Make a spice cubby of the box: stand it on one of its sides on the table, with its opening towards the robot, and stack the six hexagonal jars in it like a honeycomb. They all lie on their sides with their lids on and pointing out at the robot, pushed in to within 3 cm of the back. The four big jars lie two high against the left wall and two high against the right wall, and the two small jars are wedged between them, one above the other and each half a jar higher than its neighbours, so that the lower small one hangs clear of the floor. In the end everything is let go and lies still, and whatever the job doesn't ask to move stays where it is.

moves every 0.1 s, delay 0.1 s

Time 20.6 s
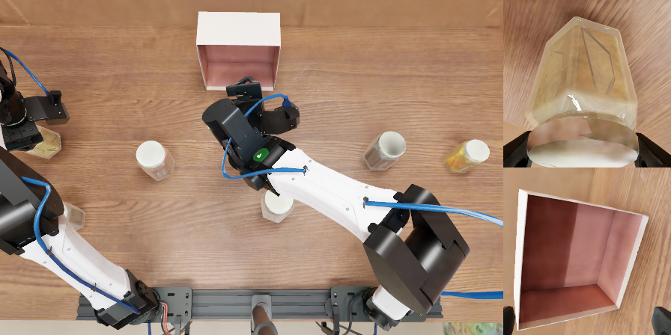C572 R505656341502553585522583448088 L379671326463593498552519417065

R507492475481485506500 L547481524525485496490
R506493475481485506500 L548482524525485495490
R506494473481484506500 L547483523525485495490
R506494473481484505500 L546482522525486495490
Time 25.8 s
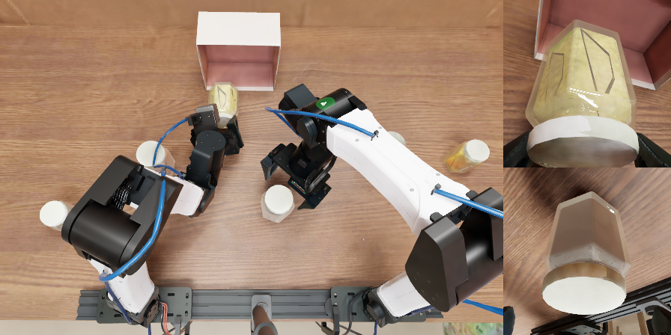C572 R521668293471590467573499432088 L488684345515541590594466500065

hold
L502499511504501500490
L502500520508501501490
L501507526504501502490
L498514525498501504490
L498511527496501504490
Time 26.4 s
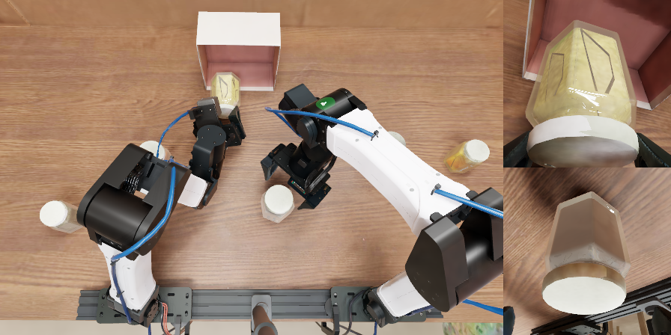C572 R521668293471590467573499432088 L489685353516536592593464498065

L499505529498502503490
L500500531500502502490
L500500531500502502490
L497503528500502502490
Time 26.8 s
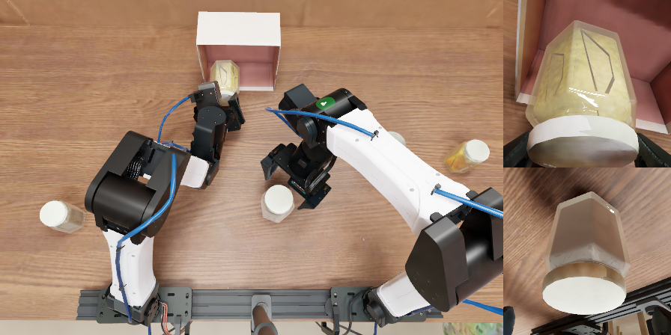C572 R521668293471590467573499432088 L489685364515536592593464499065

L494504525501502502490
L494505515500502503490
R497506497 L493507507500502503490
R495510495500498500500 L494507503500502503490
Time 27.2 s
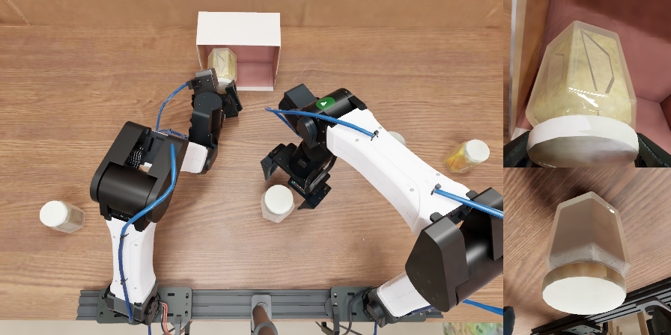C572 R521668293471590467573499432088 L487685371515535593593464499065

R495514493 L494507502
R496514491498498499500 L495504502
R497514490498498499500 L497502502
R497514491 L497503501
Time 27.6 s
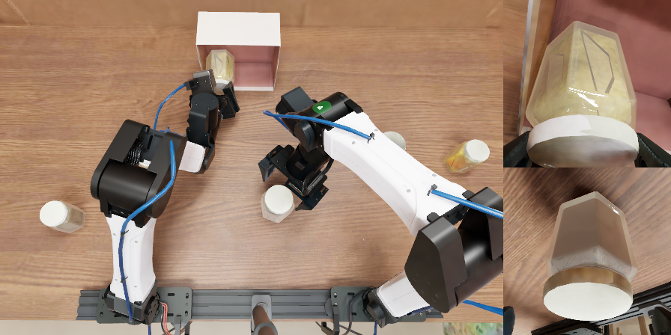C572 R520670292471590468574500432088 L485687371515535592593464498065

R497515491 L497505501
R497515491 L497506500499500502490
R498515491 L497506500
R499512491497499499495 L497504500
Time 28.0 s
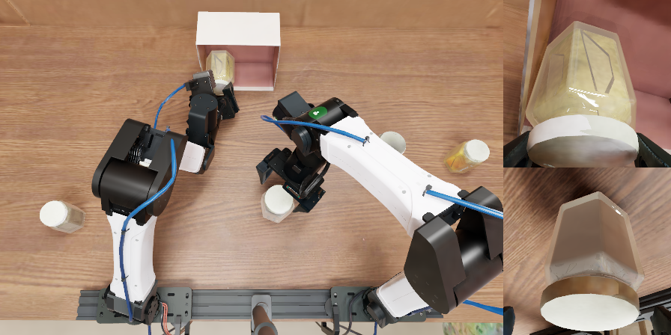C572 R519672291471590469574501433088 L485688371516535592593464498065

R500510493497499499495 L497503500
R500508494 L497503500
R500508494 L497503500
R499509493 L497503500
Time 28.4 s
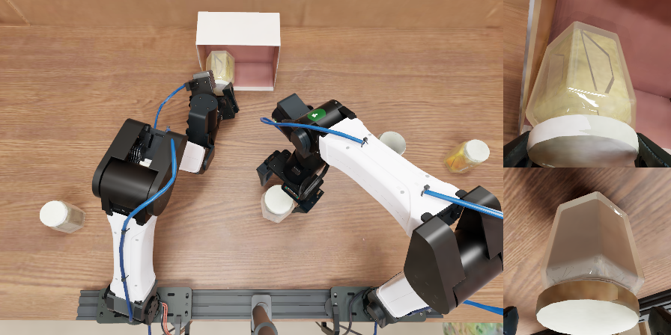C572 R519672291471590469574501433084 L485688371516535592593464498064

R500508493 L498503500
R499507495498499499494 L498503500
R499506496498500499494 L498502500
R500505496498500499460 L498502500
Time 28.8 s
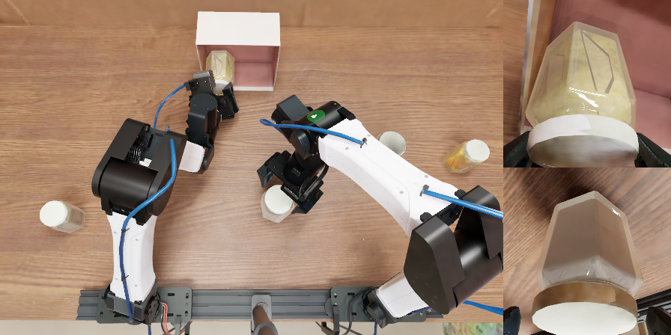C572 R519673291471590468574500433078 L485688371516535592594465497064

R500504497498500499460 L498502500
R500504498498500499460 L499502500
R500503498498500500460 L499502499
R500504498499500499460 L499502499
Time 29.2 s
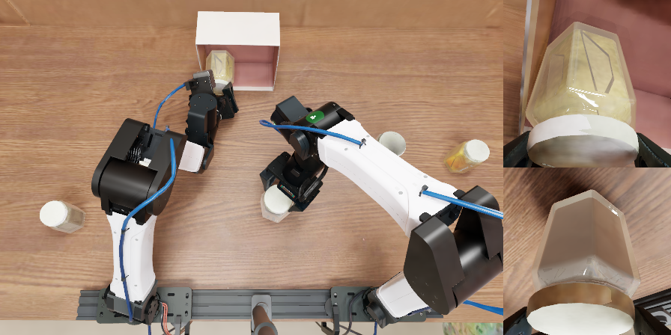C572 R519673290471590468574500433064 L485688371516535592594465497064

R500503498 L499502499
R501503498 L499502499
R501503498 L499502499
R501503498 L499502499
R501503498 L499502499
R501503498 L499502499
R501503499 L499502499
R501503499 L499502499
R501503499 L499502499
R501503499
R501503499 L499502499500499500522
R501503499 L499502499500499500522
R501503499 L499502499499500500519
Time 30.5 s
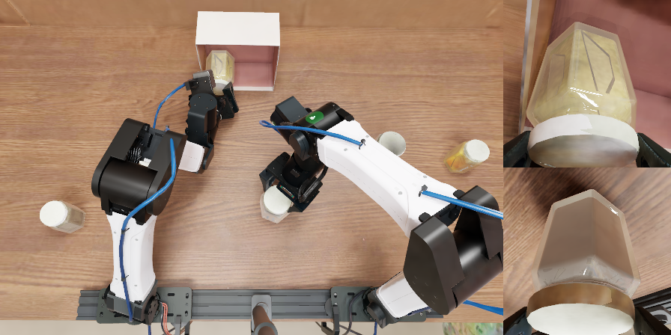C572 R518673290471590467574500433064 L484688372515535592594466498085

R501503499 L502502499
R501503499 L503502498
R501503500 L504502498
R502503500 L504502498
R502503500 L503502498
R502503500 L508498491
R502503500 L512494484
R502503500 L509493477
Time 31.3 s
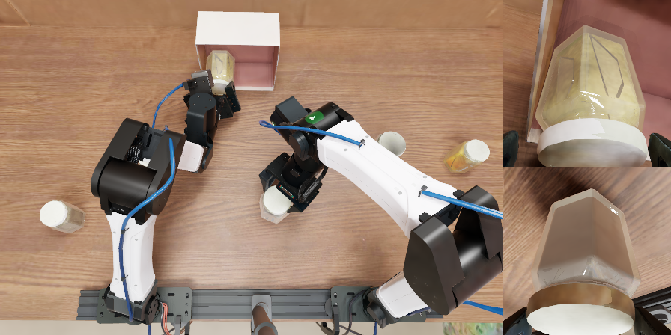C572 R518673290471590467574500433064 L484689371514536592594466499085

R502503500 L509489471
R502503500 L504482469498497499500
R502503500 L499478468496492498500
R502503500 L492472468493487496500
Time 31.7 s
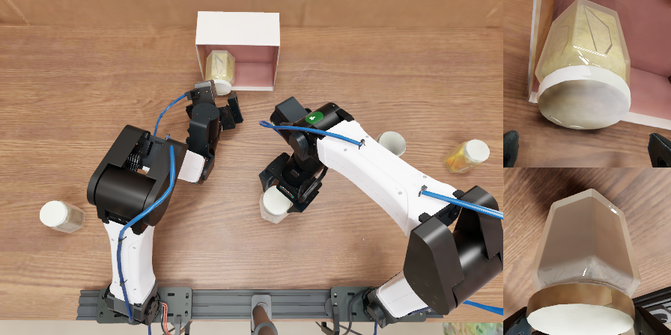C572 R518673290470590467574500433064 L485688360513544589594467503085

R502503500 L485468469492483495500
R502503500 L478464473493481494495
R502503500 L475462476495480494495
R502494501502499499490 L472463478495480494500
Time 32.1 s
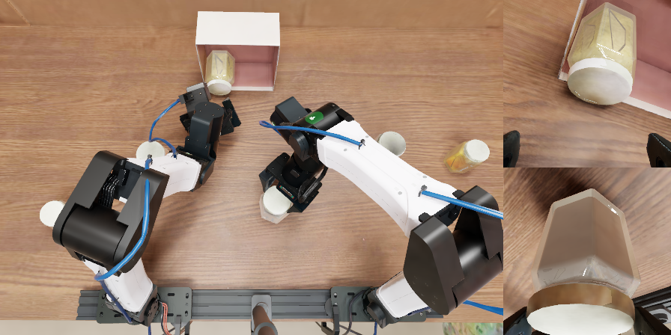C572 R518673290470590467574500433064 L480680353501554584592466521081

R502485501505499499490 L470465479496480494500
R501481505513498499490 L470463483498481493500
R501476510521498499490 L469459487500481493500
R501474515527498500490 L467458489501480493500
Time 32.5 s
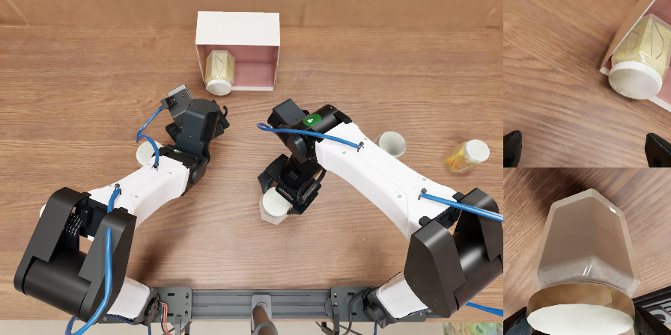C572 R518673288473592471576501435064 L471675343489565576586468540081

R500473522530499501490 L466458489501479493500
R499473525531499501490 L466462487501479494500
R498474526530500501490 L465464486501479494500
R497474528530500501490 L464469484501479493500
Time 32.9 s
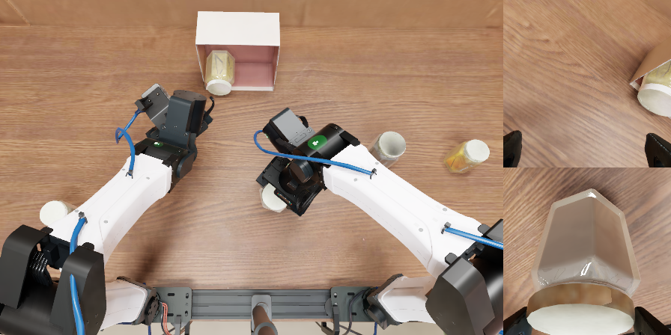C572 R517672294475597498578519441064 L459667336477572566573469560081

R497474530531500501490 L463472483501478493500
R498473531531500501490 L464477481500478493500
R498472532532500500490 L464480480500478494500
R498471533532500500490 L464484480500477494500
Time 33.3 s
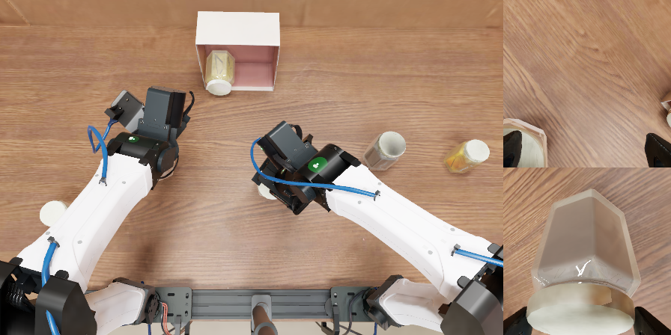C572 R515672299476595519579531448064 L449664329469577555559470575081

R498470534533499500490 L465487479500477494500
R499469535533499499490 L465489478500477494500
R499468536534499498490 L466491477500477494500
R499467537534500497490 L467492477500478494500
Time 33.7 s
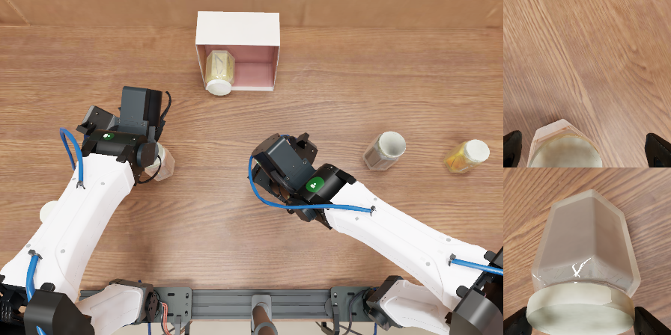C572 R513674307476586545581544461064 L436664318461584539535475590081

R499466537534500497490 L469493477499478494500
R499467537534501496490 L470495476499479494500
R500469537533501494490 L471495477499479494500
R500473537532502492490 L471496475499479494500
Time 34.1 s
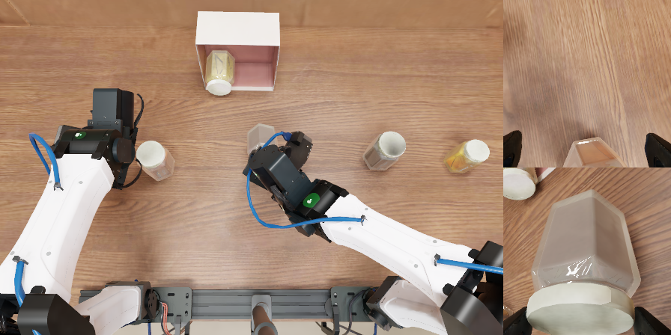C572 R510672314474571566582552475064 L426666310458587525515480597081

R501476537531502491490 L471496475499479494500
R502478539530503490490 L472498475498479494500
R502479541529504489490 L472499475498479495500
R502486542525504487490 L472500475497479495500
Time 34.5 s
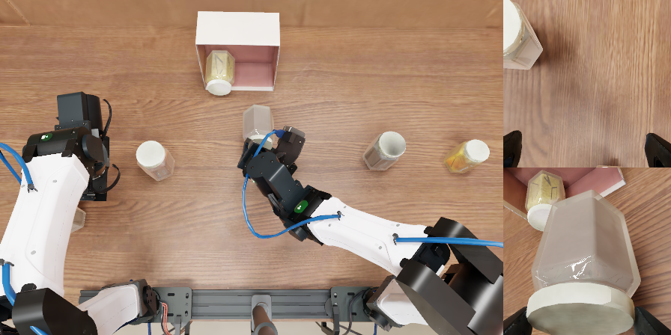C572 R507674325477551583585552492064 L415666299460591508488486598081

R502492542521503486490 L472503474496479495500
R503487532515503489490 L482503484497486496500
R502484532513503492490 L485503486498487497500
R499476535513504496490 L485503486498488497500
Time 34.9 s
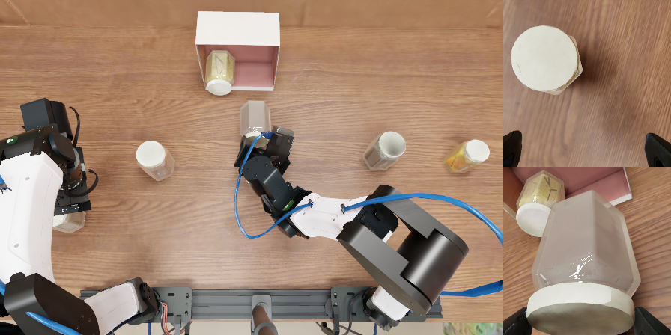C572 R507683328481548586591540498064 L409668293463593498473491596081

R497477538513504498490 L482503484497487497500
R497470534512504500490 L488502490498491498500
R495466534512504502490 L491501493499493498500
R496468531510504502490 L492501493499493499500
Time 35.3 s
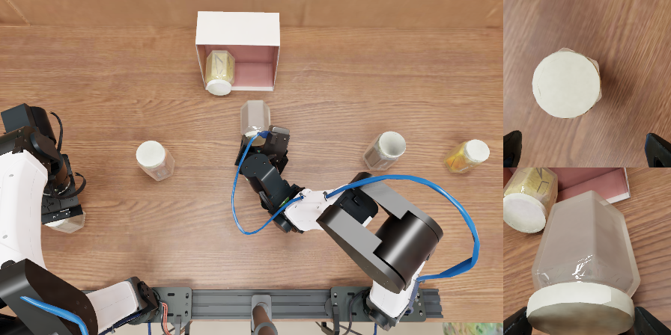C572 R507687332483547587594535499064 L404670288467594491461495592081

R496471531510504502490 L490501492498493499500
R497473529509504502490 L491501493498494499500
R497475528508504502490 L492501494499494499500
R498477527507503501490 L493501494499495499500
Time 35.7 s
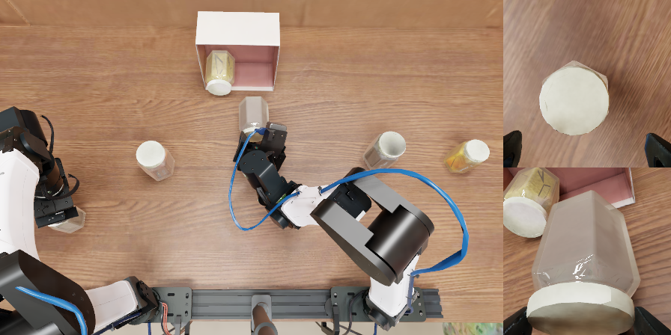C572 R506688335484546587594534500064 L401671286468594487456497590081

R498479526507503501490 L493501494499495499500
R499480525507503501490 L494500494499495499500
R499480523506503501490 L496499496499496499500
R500479521506503501490 L498499498
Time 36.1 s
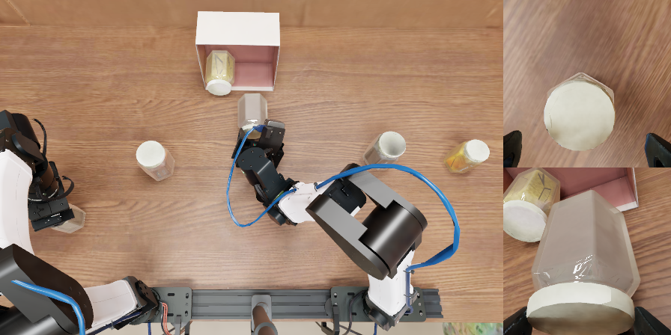C572 R505688337484545588594534500064 L400671284470594485452499588081

R501479520505503501490 L498499500
R501479519505503501490 L499498500
R501479519505503501490 L499498500
R501479519505503501490 L499498499
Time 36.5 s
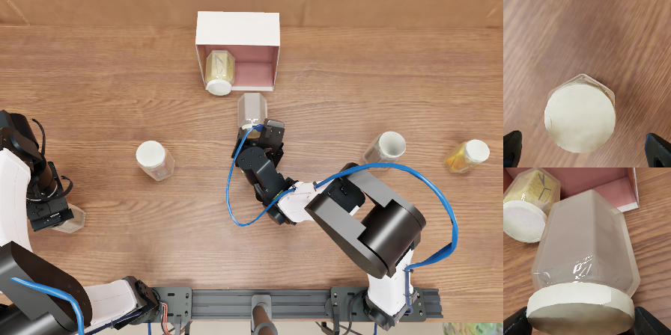C572 R505688337485545588594533499064 L399671284471594484452499587081

R500479516505502502490
R498480512505501503490
R496481509505501503490
R495484506504500503490
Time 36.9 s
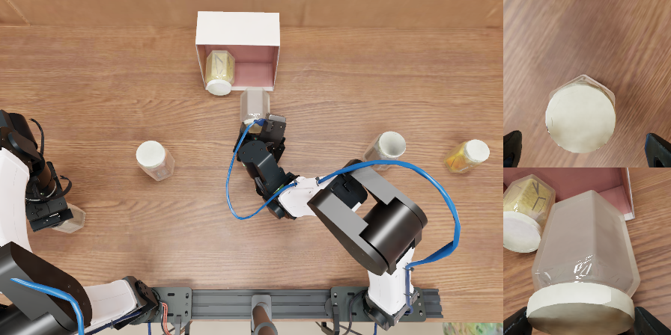C572 R506686341486543589595532499064 L399671284471594484451499587081

R497487504503500503490
R498490502503501502490
R499491502502501502490
R499492501
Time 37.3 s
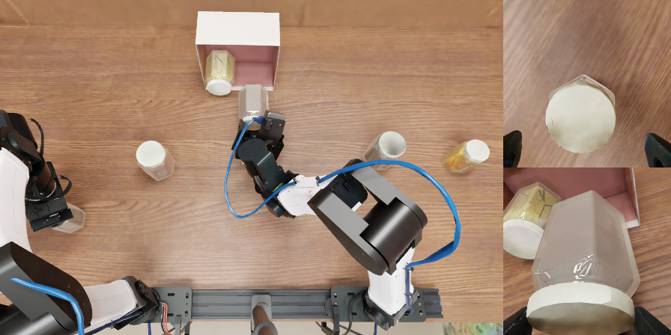C572 R505685341486542590594533499064 L399671284471594484451499587081

R499493501
R500494500
R499494500
R499495500
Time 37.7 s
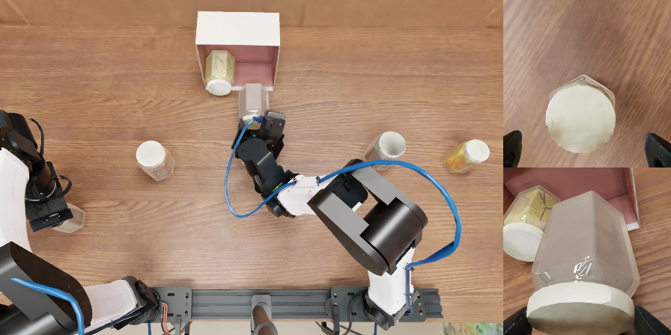C572 R506684342486541590594533499064 L399671284471594484451499587081

R499496500
hold
hold
hold
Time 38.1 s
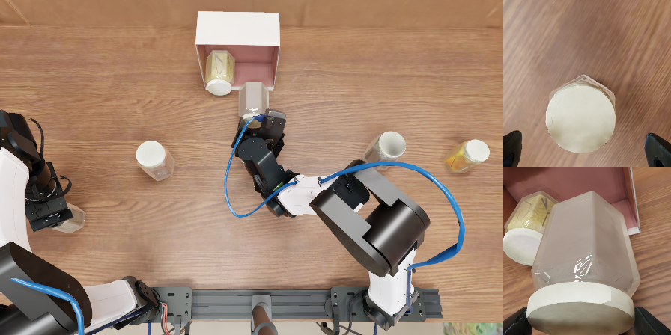C572 R506683342486541590594534499064 L399671284471594484451499587081

hold
R499502510501498500490
R498504519502496500490
R498507528501496499490
R501519530497497496490
R502528529494497494490
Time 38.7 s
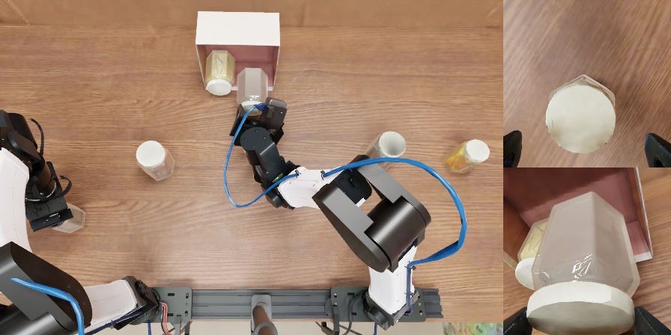C572 R505678350485535593592538500064 L399671284471594484451499587081

R501529528494496494490
R499524530496496496490
R498520531497495497490
R501522529497495497490
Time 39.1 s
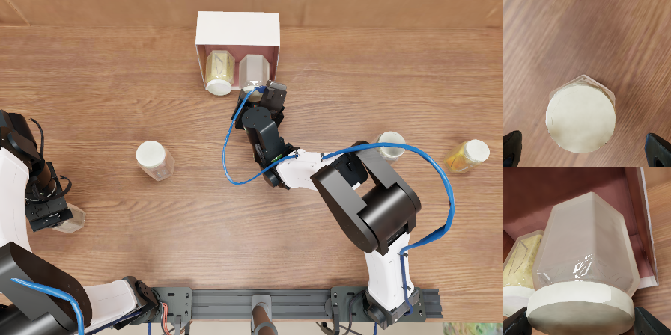C572 R505679361486536592593537499064 L399671284471594484451499587081

R504525526497496497490
R503527516496496497490
R505530508496496496490 L498506498
R505530503496496497490 L497511496
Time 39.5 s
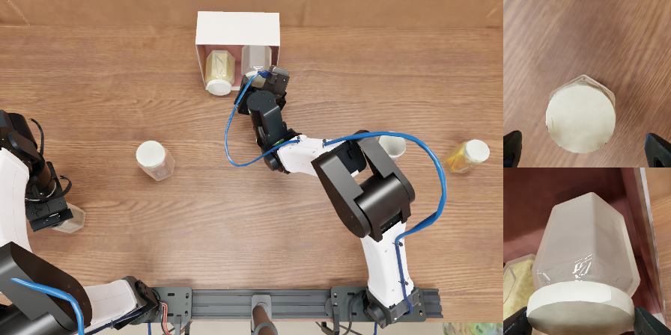C572 R507679368486534593593538500064 L399671284471594484450499587081

R506530502496496497490 L498515494
R505528501496497497490 L501516492
R503528499496497497490 L503516491497502499500
R501529498496497497490 L502516493497502499500
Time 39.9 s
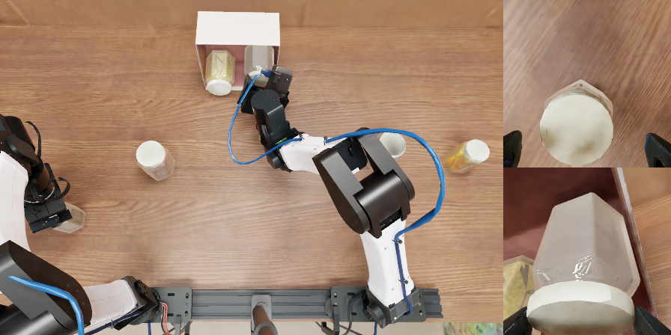C572 R509680370486534593593538500064 L398673283470594485449497586081

R501531497495497496490 L501516493497502499500
R502532497495497496490 L501517492497502498500
R502531497495497496490 L501516491497502498500
R502530497495497496490 L503514492497502498495
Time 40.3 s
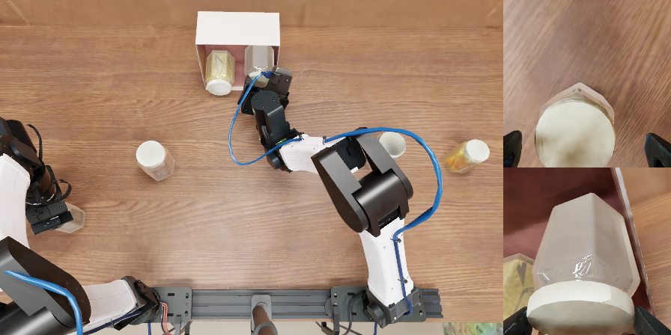C572 R509681370487534593593537500064 L397676283470594485449497586080

R502528497495497497490 L504511494497502499495
R502527497495497497490 L504510495498502499500
R502527497495497497490 L504509495498502499500
R502527497496497497490 L504509494498502499500
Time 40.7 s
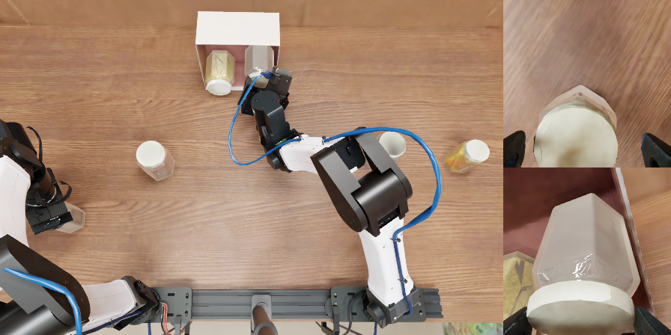C572 R509682370486535593593537500064 L396676283470594485449497586077

R502523497496497497490 L504508494497502499500
R501515497497498498490 L504505496498502499493
R501506498 L502501498499501500493
R501504498 L502500499499501500460
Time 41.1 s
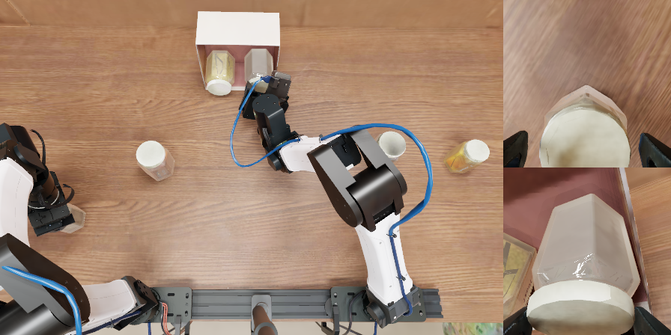C572 R509687369485538591593535501064 L397678281471594484450500587062

R501504498 L501499500500500500460
R501504498 L501499500500500500460
R501504498 L501499500500500500460
R501504498 L501499500500500500460
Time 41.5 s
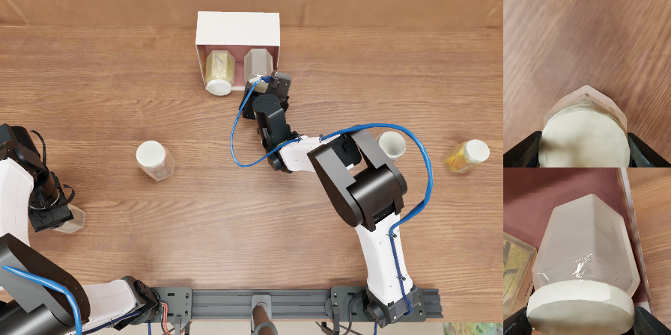C572 R509687369485538591594535501064 L397678281471594484450499587054

R501503498
R501503498
R501503498
R501503498
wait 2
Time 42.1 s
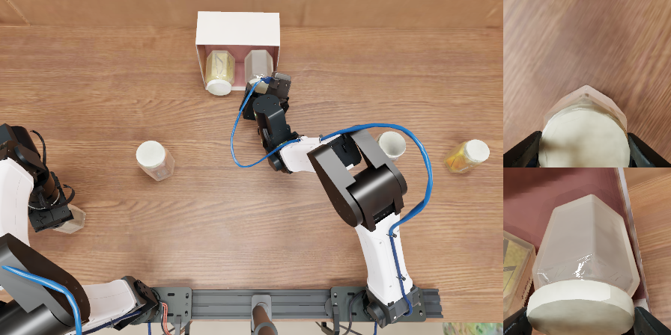C572 R510688369485538591594535501064 L397678281471594484450499587054

hold
R501501499500500500524 L501487502503501502490
R500501499500500500524 L502476504506502504490
R500502499500500499520 L507466511512504508490
R501504499 L510460521519505512490
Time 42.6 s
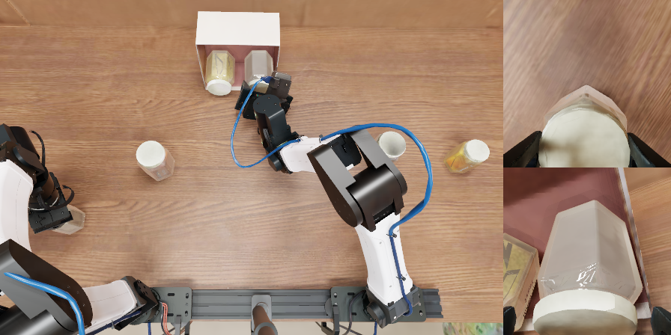C572 R509687369484537592593536501087 L398674281468594488451495587054

R496500491 L517463527521506512490
R491497483498500499500 L520470528521505511490
R493494477 L523476530519504509490
R491486474 L523477530519504509490
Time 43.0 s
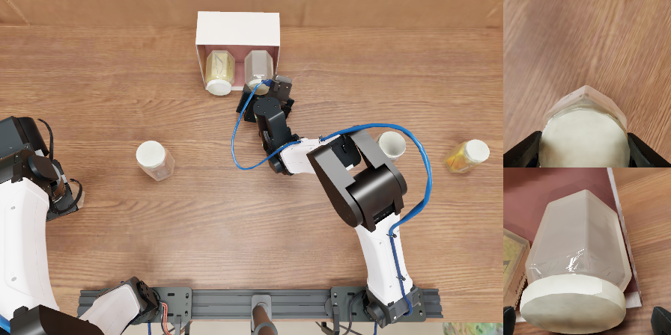C572 R510690366486541590595533500087 L405664291458590511462471588054

R494480473498499501500 L523477530519503509490
R498480472495500501500 L522476529519502508490
R507479474491501500500 L522476528519501508490
R513478476488501500500 L522477529519501508490
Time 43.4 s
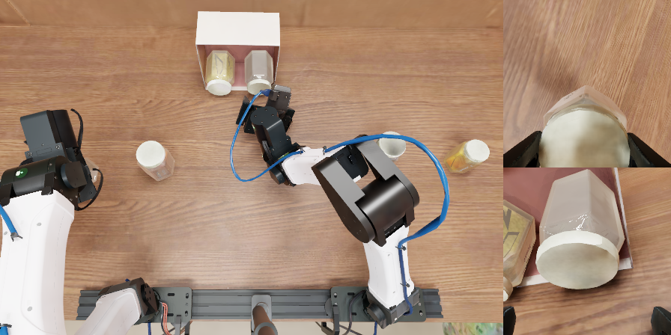C572 R512688357488548587596529498087 L414659301454583531471453583054

R519476480487501501500 L523477528518501507490
R522475483487500502500 L523478527518501507490
R525477486487500503500 L524479527518501506490
R528479488487501502500 L525480526518501506490
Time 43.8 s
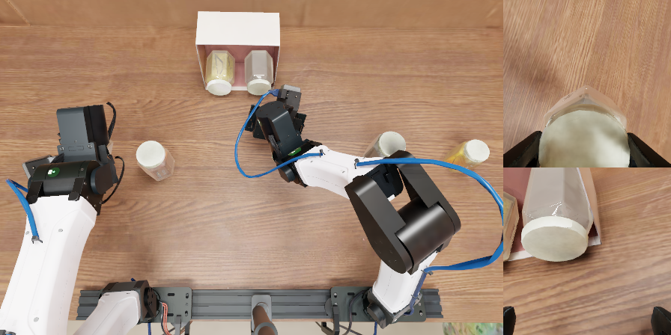C572 R521682349493566575597521490087 L425654313452573549480436574054

R527481488487500502500 L526482526518500505490
R525479490488500503500 L527484525517500505490
R524474493489499503500 L528489524515500505490
R522470497491499504500 L528493524514500504490
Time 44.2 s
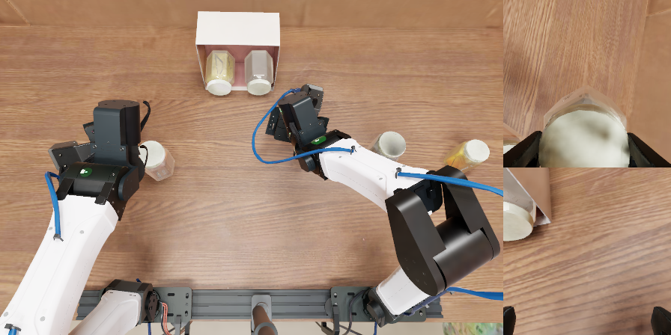C572 R533682342498579561597515484087 L435651321453563562485425564054

R520465501493498504500 L529497522513500504490
R520465501493498503500 L529498521513500504490
R521467499492498503500 L530500519513500504490
R522468499493498503500 L530501518513500504490
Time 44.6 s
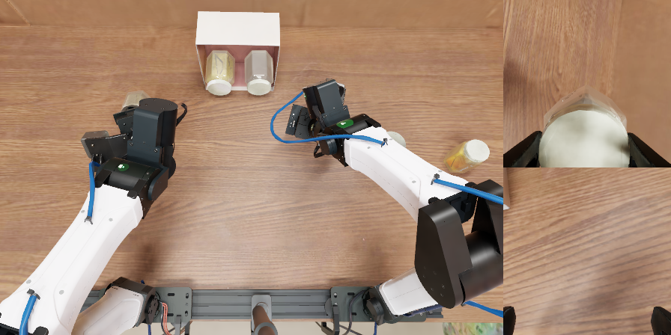C572 R544678338501588547597510479087 L447652329456553572490417555054

R522468500493498503500 L531504516512500504490
R523468499493498503500 L532506514511500504490
R523469499493498503500 L532507512511501503490
R524470499494498503500 L532507511511501503490
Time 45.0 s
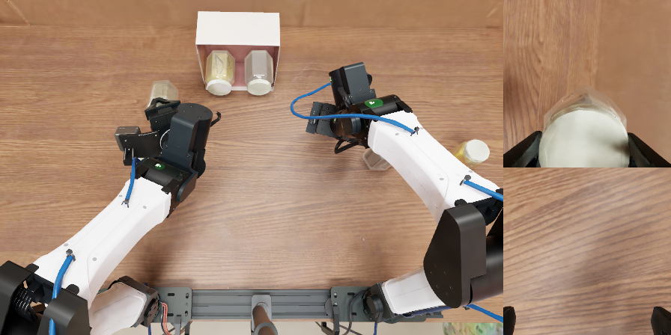C572 R555673334503595532597505476087 L459656335459543580494411545054

R524472499494497502500 L532508510511500503490
R525474498493497502500 L533510509511500503490
R526477497492498502500 L533511507510500503490
R527482497491498502500 L533512506510501504490
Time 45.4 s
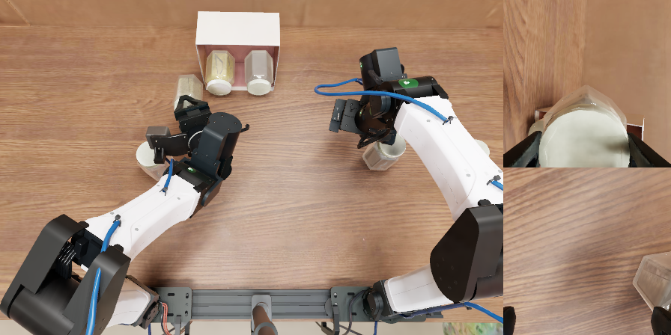C572 R566667330504598520597501475087 L472660339462532587495406533054

R527489496490498503500 L533511505510501504490
R528493495489498503500 L533512505509501505490
R526496496490498503500 L531512504507501505490
R522498499492498503500 L528508504507500504490
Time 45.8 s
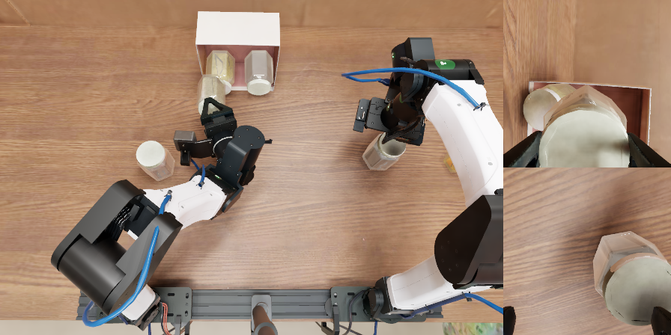C572 R577665325504600505596497474087 L483667341465523591498403524054

R516499500493498503500 L526501506507500502490
R508498502496498503500 L519492507507499501490
R506499503497498504500 L518490507507499500490
R505500503497499504500 L517490507507499499490
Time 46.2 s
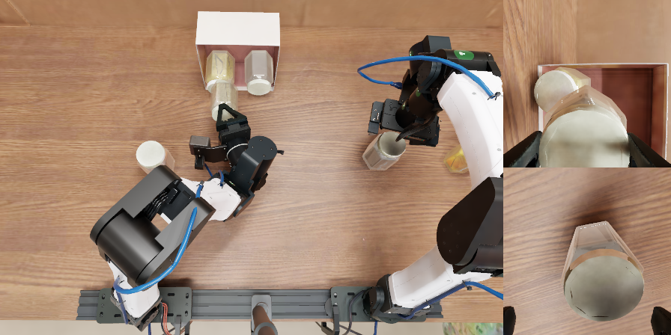C572 R582666324503600497597496475087 L488670342466519592501402520054

R506501503497499504500 L518492506506500499490
R505501503498499503500 L517492506505500499490
R504500503498500503500 L516491506506500499490
R504500503498500503500 L517491506506500498490
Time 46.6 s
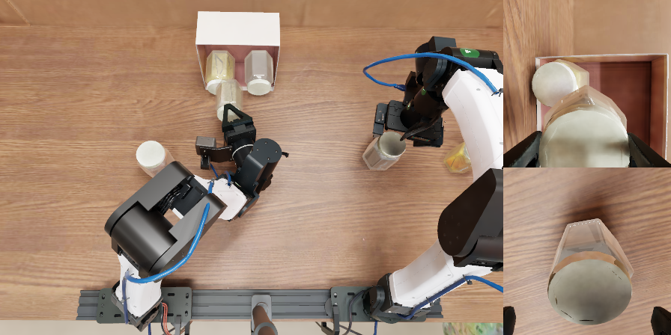C572 R585667323502600493597496475087 L491671342467516593501401517054

R504500503498500503500 L517492506505500499490
R504500503498500503500 L516492505505500499490
R501499504499500503500 L513490505505500498490
R500498506 L510490504504500498490
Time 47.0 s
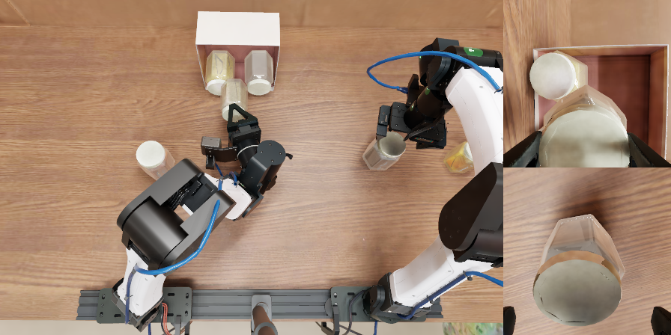C572 R587669322502599489597496475087 L494672343467514593501401515054

R498497506501500503500 L509489505504500498490
R498496506501500503500 L509489505504500498490
R498496505501500503500 L509489505504500498490
R498496505501501503500 L509490504504500498490
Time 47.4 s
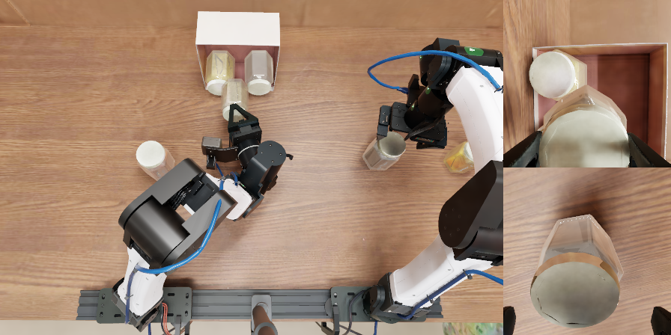C572 R587668322501599489597496476087 L494672343467513593501401514054

R498498504 L507492503503500499490
R498499502 L504496501
L502498501
hold
